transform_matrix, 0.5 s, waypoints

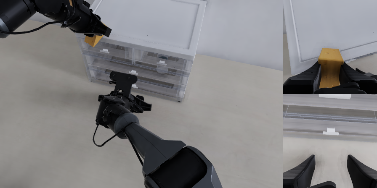R 421 77 37, 65 2 -76, 5 -100 2, 54. L 472 179 271, 58 -17 -80, -27 -96 1, 24. Camera 33 -78 692, 53 16 -83, 28 -96 0
right matrix: 0.757 0.049 0.652 0.421 0.051 -0.999 0.016 0.077 0.652 0.021 -0.758 0.037; gripper: 0.054
left matrix: 0.771 -0.274 0.575 0.472 -0.215 -0.962 -0.170 0.179 0.600 0.007 -0.800 0.271; gripper: 0.024

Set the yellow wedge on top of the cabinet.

right matrix: 0.757 0.053 0.652 0.420 0.054 -0.998 0.018 0.078 0.652 0.021 -0.758 0.037
left matrix: 0.752 -0.223 0.620 0.527 -0.170 -0.975 -0.144 0.178 0.637 0.003 -0.771 0.274; gripper: 0.020
